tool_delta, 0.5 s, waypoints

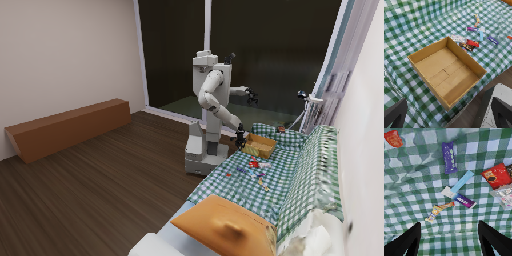R 466 899 1445, 19 97 -14, 65 -1 76, 62. L 741 672 2046, 13 58 -80, -97 -10 -22, 89. Base. Camera 1154, 0 43 90, 100 0 0

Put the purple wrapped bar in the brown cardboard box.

R504496500500501493501 L505505497497501503500 B500500500
